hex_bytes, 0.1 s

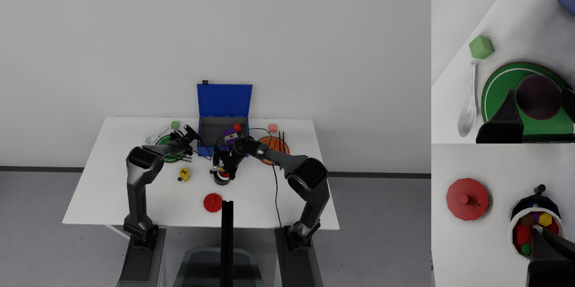R 39 890 449, -28 96 0, 3 1 100, 6. L -184 951 636, -18 79 58, 68 53 -51, 62. Camera 988, -1 83 55, 100 1 0

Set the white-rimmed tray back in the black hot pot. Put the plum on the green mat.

82283B82D89580481BFFF7CF8267257B78047D4601
